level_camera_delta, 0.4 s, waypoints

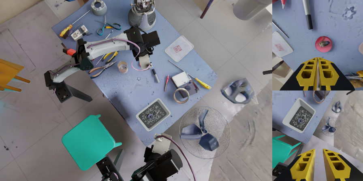R 106 676 -124, 33 91 25, 92 -25 -30, 18. L 52 826 366, 23 97 7, -94 24 -26, 1. Camera 903, 0 98 20, 100 0 0

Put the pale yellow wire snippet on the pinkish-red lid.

R500500500500500500499 L498519505498500503499
